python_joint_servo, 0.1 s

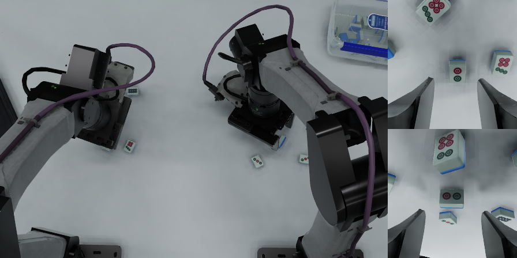R joints 20 105 68 -61 5 -38, 256 -177 37, -10 -13 -99, 84 -54 -2, 53. L joints -12 83 47 -38 3 7, 246 174 39, 25 -10 -96, -33 -94 1, 40. Camera -10 -15 860, 32 1 -95, 2 -100 -1
right.servo_j([0.341, 1.839, 1.187, -1.057, 0.082, -0.656])
right.gripper.move(0.053)
left.servo_j([-0.208, 1.453, 0.814, -0.665, 0.048, 0.120])
left.gripper.move(0.040)

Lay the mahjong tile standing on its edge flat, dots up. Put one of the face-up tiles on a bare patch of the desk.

right.servo_j([0.360, 1.875, 1.166, -1.046, 0.105, -0.671])
right.gripper.move(0.052)
left.servo_j([-0.220, 1.480, 0.775, -0.610, 0.047, 0.108])
left.gripper.move(0.039)
